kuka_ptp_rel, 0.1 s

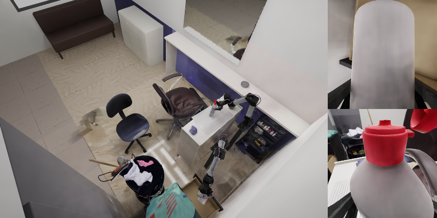R joints 16 98 40 40 -57 -15, 341 13 445, 27 95 -17, 96 -28 -1, 65. L joints 114 142 107 -36 -15 17, -259 706 266, -36 19 -91, 92 20 -32, 71. Camera -263 1209 2139, 45 -35 -82, -61 -79 0

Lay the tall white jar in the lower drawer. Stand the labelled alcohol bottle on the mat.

R: GRIP(25.2)
L: PTP_REL {A1 1.08, A2 5.36, A3 2.83, A4 4.72, A5 0.40, A6 1.31}
L: GRIP(29.6)
